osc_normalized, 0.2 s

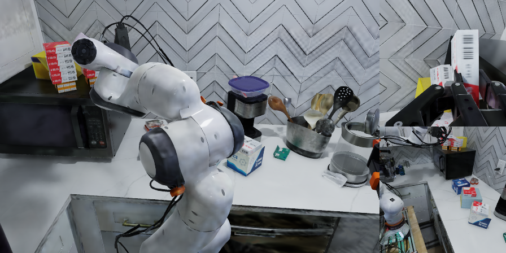R 580 262 482, 93 0 -38, -37 -13 -92, 24. Camera -502 21 835, 86 -5 -51, -5 -100 1

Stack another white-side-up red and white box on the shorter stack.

[0.221, 0.220, 0.155, -0.010, 0.045, 0.120, 1.00]
